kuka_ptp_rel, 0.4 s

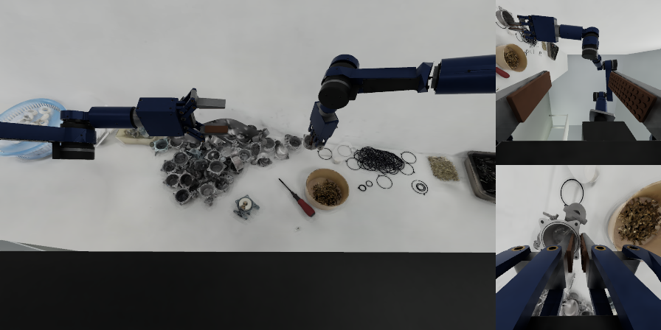R joints -12 64 -77 -99 -67 -36, 512 -227 118, 9 -5 -99, -97 -23 -8, 8. L joints 33 35 -102 -32 -45 -121, 384 49 388, 0 -100 0, 0 0 100, 74. Torso joints 179. Base. Head 0 58. Camera 24 3 778, 52 0 -85, 0 -100 0

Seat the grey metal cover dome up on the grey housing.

R: PTP_REL {A1 0.43, A2 -0.49, A3 -0.73, A4 0.28, A5 -0.22, A6 0.30}
R: GRIP(0.0)
L: GRIP(75.4)
